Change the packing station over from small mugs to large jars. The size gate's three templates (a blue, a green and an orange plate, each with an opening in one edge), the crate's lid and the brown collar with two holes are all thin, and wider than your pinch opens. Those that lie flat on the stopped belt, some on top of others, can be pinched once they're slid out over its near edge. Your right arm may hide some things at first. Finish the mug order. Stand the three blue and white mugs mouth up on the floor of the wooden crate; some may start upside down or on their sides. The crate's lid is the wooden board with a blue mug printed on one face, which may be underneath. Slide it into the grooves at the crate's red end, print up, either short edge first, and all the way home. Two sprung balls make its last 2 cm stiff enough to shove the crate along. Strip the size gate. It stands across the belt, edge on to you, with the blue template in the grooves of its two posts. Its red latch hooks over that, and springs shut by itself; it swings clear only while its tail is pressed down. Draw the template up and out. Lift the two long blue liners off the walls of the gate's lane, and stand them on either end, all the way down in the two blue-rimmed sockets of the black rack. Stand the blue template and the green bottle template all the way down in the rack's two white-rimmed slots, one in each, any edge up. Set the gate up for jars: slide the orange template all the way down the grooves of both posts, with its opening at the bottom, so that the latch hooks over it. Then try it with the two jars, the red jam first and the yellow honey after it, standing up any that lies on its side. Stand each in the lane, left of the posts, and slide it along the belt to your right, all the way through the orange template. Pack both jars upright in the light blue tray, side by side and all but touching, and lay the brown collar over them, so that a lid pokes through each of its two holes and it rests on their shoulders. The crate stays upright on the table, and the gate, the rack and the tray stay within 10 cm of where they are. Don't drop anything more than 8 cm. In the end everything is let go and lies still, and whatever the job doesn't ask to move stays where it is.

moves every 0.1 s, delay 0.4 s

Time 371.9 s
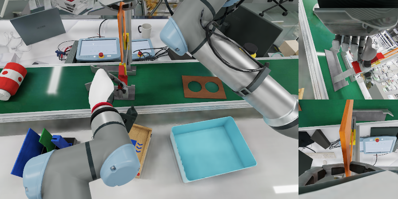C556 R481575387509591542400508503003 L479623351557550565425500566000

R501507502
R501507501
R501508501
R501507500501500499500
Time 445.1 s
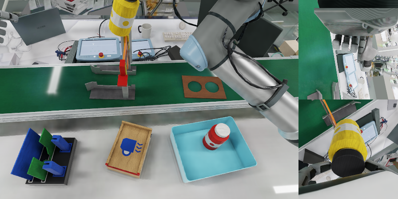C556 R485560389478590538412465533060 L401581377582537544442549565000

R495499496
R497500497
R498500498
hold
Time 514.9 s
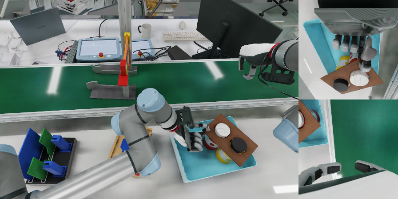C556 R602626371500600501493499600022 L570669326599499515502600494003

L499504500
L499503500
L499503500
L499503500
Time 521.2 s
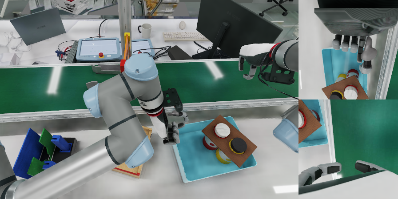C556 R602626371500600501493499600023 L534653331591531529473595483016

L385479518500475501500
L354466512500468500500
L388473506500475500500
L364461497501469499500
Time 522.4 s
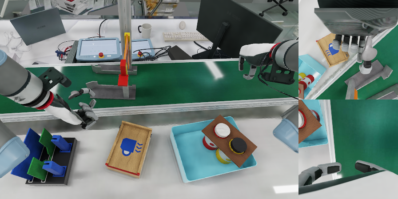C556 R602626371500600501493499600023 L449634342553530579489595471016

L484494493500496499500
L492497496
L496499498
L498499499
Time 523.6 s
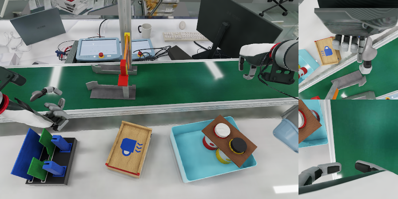C556 R602626371500600501493499600023 L429626336539529588497595470016

hold
hold
hold
hold
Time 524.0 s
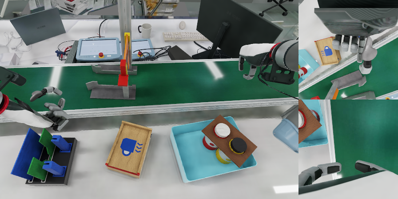C556 R602626371500600501493499600023 L429626336539529588497595470016

hold
hold
hold
hold
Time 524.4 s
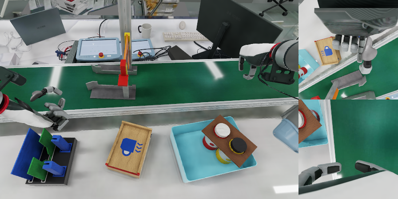C556 R602626371500600501493499600023 L429626336539529588497595470016

done
